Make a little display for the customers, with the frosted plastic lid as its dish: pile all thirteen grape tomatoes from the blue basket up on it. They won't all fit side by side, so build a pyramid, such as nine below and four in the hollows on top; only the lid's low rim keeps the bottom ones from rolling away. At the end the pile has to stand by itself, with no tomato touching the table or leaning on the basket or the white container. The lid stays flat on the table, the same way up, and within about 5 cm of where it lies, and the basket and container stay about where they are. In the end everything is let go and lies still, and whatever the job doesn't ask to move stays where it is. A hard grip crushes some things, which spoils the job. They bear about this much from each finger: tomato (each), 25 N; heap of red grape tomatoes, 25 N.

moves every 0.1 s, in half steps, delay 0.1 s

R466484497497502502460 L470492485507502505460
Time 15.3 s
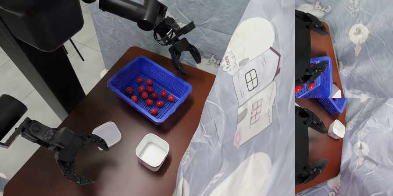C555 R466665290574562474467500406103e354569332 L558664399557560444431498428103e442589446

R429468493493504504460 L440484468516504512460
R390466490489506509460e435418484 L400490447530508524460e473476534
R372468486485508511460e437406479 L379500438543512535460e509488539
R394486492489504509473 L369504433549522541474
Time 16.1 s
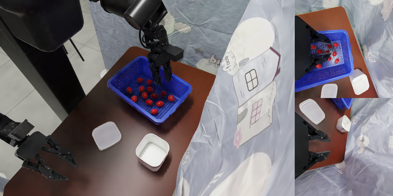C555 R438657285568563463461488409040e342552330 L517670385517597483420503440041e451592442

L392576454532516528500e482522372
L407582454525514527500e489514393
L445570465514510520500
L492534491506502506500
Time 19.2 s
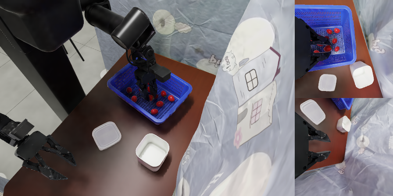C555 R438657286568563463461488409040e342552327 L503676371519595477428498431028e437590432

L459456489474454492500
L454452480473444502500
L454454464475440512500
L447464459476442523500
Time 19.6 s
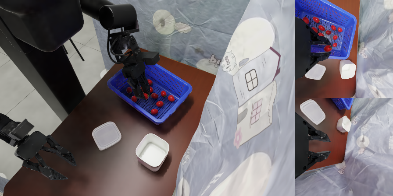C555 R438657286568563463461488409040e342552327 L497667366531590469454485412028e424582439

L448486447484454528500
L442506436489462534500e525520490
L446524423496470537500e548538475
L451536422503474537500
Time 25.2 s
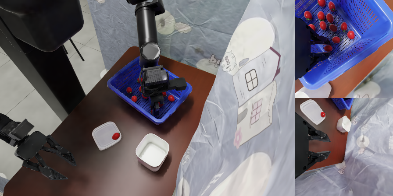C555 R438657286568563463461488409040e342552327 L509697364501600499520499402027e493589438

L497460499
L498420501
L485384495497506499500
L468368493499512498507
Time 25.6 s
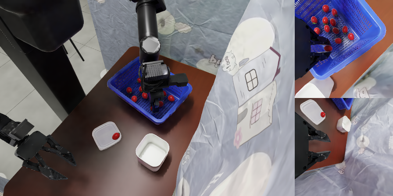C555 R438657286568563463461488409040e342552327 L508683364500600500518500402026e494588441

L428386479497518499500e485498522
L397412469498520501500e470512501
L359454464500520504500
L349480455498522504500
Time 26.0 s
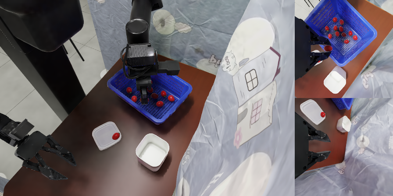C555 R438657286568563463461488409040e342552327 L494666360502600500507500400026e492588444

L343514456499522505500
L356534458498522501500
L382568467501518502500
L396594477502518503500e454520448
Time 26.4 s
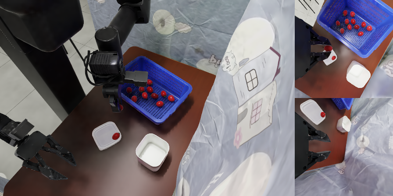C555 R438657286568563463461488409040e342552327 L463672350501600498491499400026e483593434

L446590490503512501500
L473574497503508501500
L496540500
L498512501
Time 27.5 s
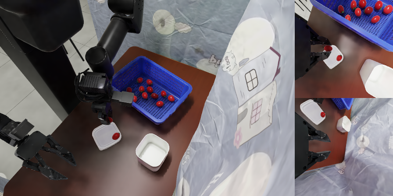C555 R438657286568563463461488409040e342552327 L457692349500600499485499401026e477595426

L496546505
L495526503
L495512503
L494502501500500500514
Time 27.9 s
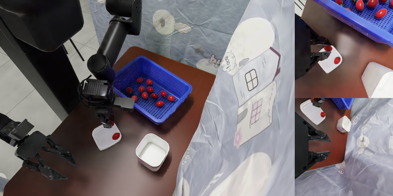C555 R438657286568563463461488409040e342552327 L457698349500600500485500401026e476596424

L495500503500500500508
L497464506500500500505
L499428510
L508398526498512501513
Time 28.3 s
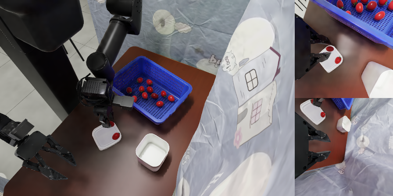C555 R438657286568563463461488409040e342552327 L456691350501600500485500401034e478595428

L516386544498524501513
L536398571499534498511
L546414591499538498500
L555448616501540497500
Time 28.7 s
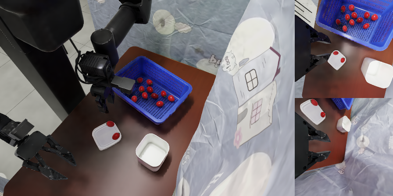C555 R438657286568563463461488409040e342552327 L460670362499600499463499407047e489588442

L560472625501542497500
L562506631502542496500
L562528628501540497500e538420586
L554560610502534496500e517444562
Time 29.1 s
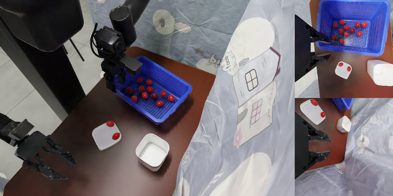C555 R438657286568563463461488409040e342552327 L469670386499600498436497423047e501576458

L546580591502526496500
L523576556503518498500
L515564533503512498500
L505534504
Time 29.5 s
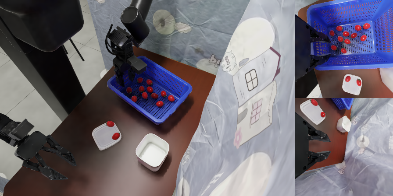C555 R438657286568563463461488409040e342552327 L475683398500600499426499432047e503571464

L502512503
hold
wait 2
L506528499500520500495
L510556497503540501494
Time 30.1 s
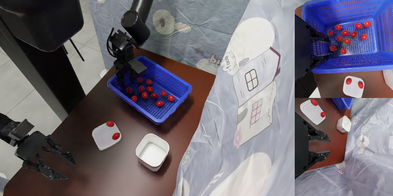C555 R438657286568563463461488409040e342552327 L475688398500600499422499438046e503573461

L511558496502526499489
L509546492499506498490
L503528501500500500489
L497512502500500500489
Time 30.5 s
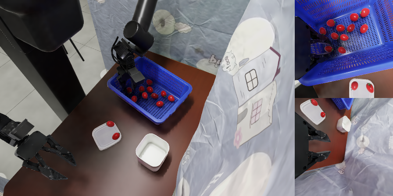C555 R438657286568563463461488409040e342552327 L477697398500600500415500447034e503576456

L497502499500500500489
L497500502500500500493
L495460499
L494420494
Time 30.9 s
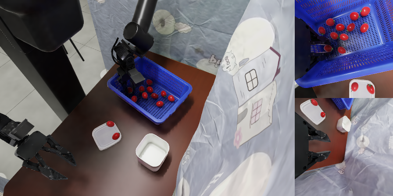C555 R438657286568563463461488409040e342552327 L476695398500600500415500447027e504575456

L494386466500504500500
L498372444499506498506
L488386403495508499500e503518468
L483408383496510498500e497542435
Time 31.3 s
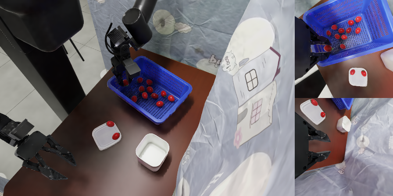C555 R438657286568563463461488409040e342552327 L474672390501600502413502451027e506575453

L466442358497510502500
L460468347495512503500
L468506345495510499500
L466530349496510498500
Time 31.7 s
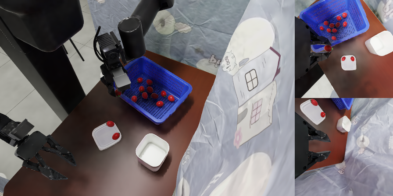C555 R438657286568563463461488409040e342552327 L467666362500600500410500457027e504583433

L470564379499510498500
L474586399498508501500
L487586445502506499500
L494570473
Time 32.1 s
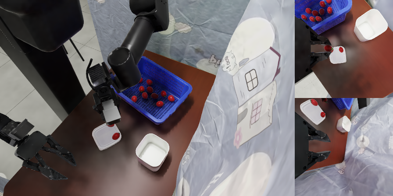C555 R438657286568563463461488409040e342552327 L462679344500600499408499462027e499588413

L499538494
L502512499
hold
hold
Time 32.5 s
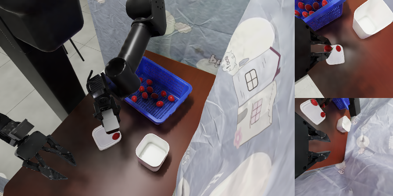C555 R438657286568563463461488409040e342552327 L462686342500600500407500463027e496588407

hold
L501530497
L501560497498500501500
L501560502
L499548505
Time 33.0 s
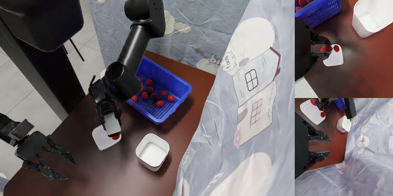C555 R438657286568563463461488409040e342552327 L463695341500600499407500463027e494588405

L495526503
L495512503
L496502500500500500514
L497500502500500500507
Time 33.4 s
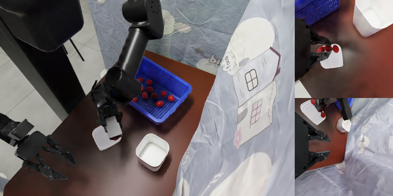C555 R438657286568563463461488409040e342552327 L462698341500600499407500463029e493589404

L496464505501502502505
L500430507
L512398514497510502505e532496555
L526382529494518501505e543490567
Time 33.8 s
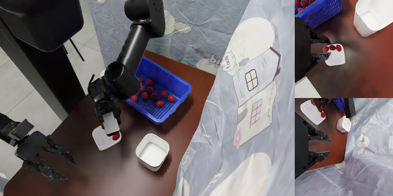C555 R438657286568563463461488409040e342552327 L462686343500600500406500467036e497587410

L538396561495522503500
L552414583495526503500
L572446604495528499500
L577468613493530500500
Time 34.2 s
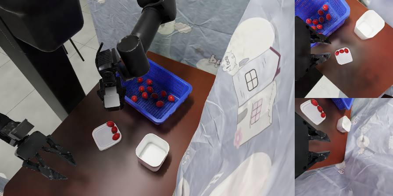C555 R438657286568563463461488409040e342552327 L469668358496600496401496486039e508582426

L574500621496532500500
L574520621496530498500
L554554598497526499500
L537580573500522500500
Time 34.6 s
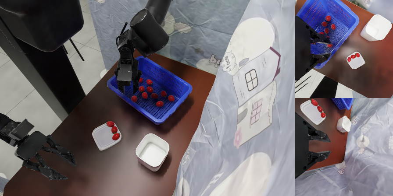C555 R438657286568563463461488409040e342552327 L482673380494600493400495508039e515573443

L516578539500514500500
L506566518500508500500e486514496
L499536503e486514496
L492512502
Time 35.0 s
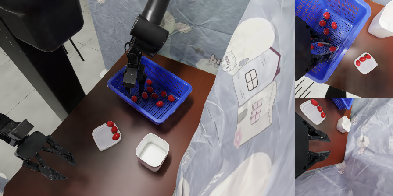C555 R438657286568563463461488409040e342552327 L484686385494600493401495515040e515572446

hold
hold
hold
L501528497494490506500
L501556497486480512500
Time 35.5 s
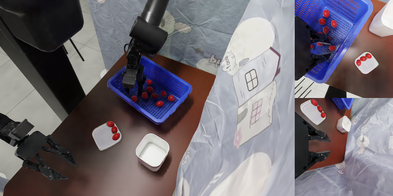C555 R438657286568563463461488409040e342552327 L484688382492599489401493513040e513573446

L501558513494486510494
L495548519502496503494
L494526501500500500489
L494512501500500500489
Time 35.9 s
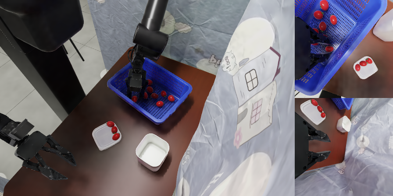C555 R438657286568563463461488409040e342552327 L485696384489598486401490507034e512574447

L495504503503500501489
L497500502501500502493
L499462503
L504426502
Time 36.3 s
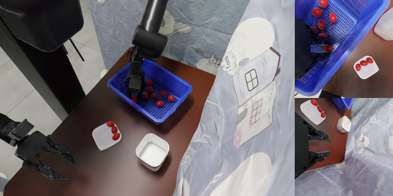C555 R438657286568563463461488409040e342552327 L483695385488598487401489507026e512573448

L500390488
L494370478498498497506e504478530
L467378450e488510503
L439396431497496499500
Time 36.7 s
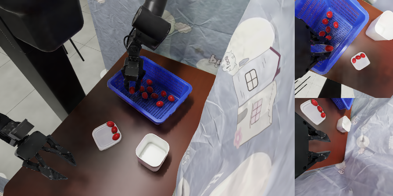C555 R438657286568563463461488409040e342552327 L482675382490599488401491506026e513570451

L407430411497496502500
L402458397496496500500
L392488396498496501500
L390506397
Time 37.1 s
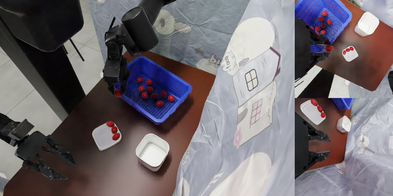C555 R438657286568563463461488409040e342552327 L466662366492599486400493502026e506581439

L391532403499498503500
L396552408499496503500
L418578430
L436594449501498502500
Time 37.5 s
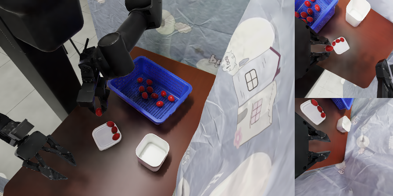C555 R438657286568563463461488409040e342552327 L448670346493599485400493499026e494590420

L465586476
L478568490
L493538500
L497512502
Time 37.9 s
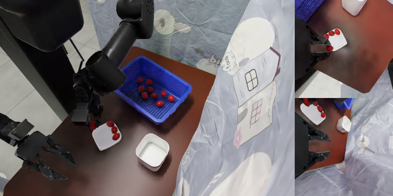C555 R438657286568563463461488409040e342552327 L441687341493599486400492498026e487592412

hold
hold
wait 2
L503528501
L504558500
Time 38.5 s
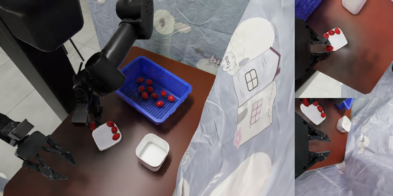C555 R438657286568563463461488409040e342552327 L441687341492599486400492498026e486592411

L506558503
L503544501
L501524497
L500512500
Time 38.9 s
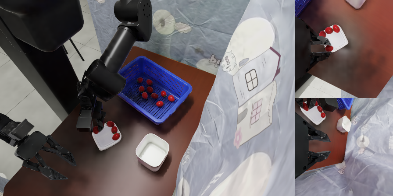C555 R438657286568563463461488409040e342552327 L442698341493599486400492498026e485593409

L499502498500500500514
L500498500500500500507
L507460505502498499505
L515422510
